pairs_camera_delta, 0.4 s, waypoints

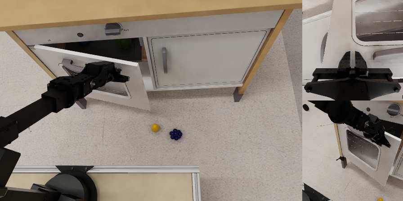R -95 -74 658, 26 -23 94, -95 -25 20, 8. Camera 1020, -10 -39 -92

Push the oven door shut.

position x=+19 y=-53 z=+29 rotation rx=+5.0 ry=+1.3 rz=-1.3 grip=-1
